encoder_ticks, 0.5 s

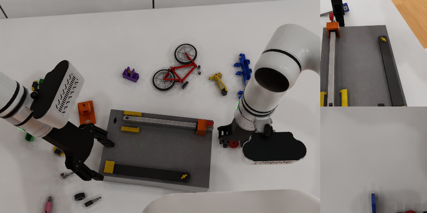R joints 55 95 -142 -68 67 70 237, 329 -154 22, 0 1 -100, 7 100 1, 32. L joints -83 -81 39 -54 154 62 -43, 293 125 102, -25 -53 -81, -94 33 7, 62. Camera 87 33 753, 42 -4 -91, -10 -100 0
2679,3128,434,1278,2812,2847,4740,32,1103,1127,2494,1430,3798,2752,1563,62

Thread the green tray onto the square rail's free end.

2641,3000,500,1157,2863,2856,4720,33,1071,1150,2537,1390,3771,2699,1446,59
